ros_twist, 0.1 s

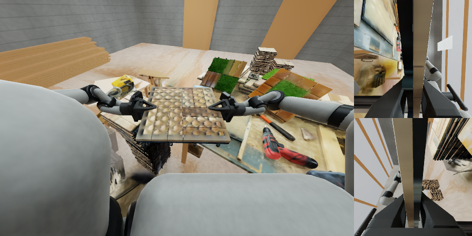R 409 -86 236, -1 100 -1, 3 -1 -100, 23. L 411 159 238, 0 -100 -1, -4 -1 100, 23. Base. Camera 68 62 543, 69 0 -72, 0 -100 0

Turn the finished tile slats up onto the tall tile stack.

right_twist: {linear: {x: 0.000, y: 0.000, z: 0.000}, angular: {x: 0.00, y: 0.00, z: 0.00}}
right_gripper: {position: 0.000}
left_twist: {linear: {x: 0.000, y: 0.000, z: 0.000}, angular: {x: 0.00, y: 0.00, z: 0.00}}
left_gripper: {position: 0.000}
cmd_vel: {linear: {x: 0.022, y: 0.030}, angular: {z: 0.10}}
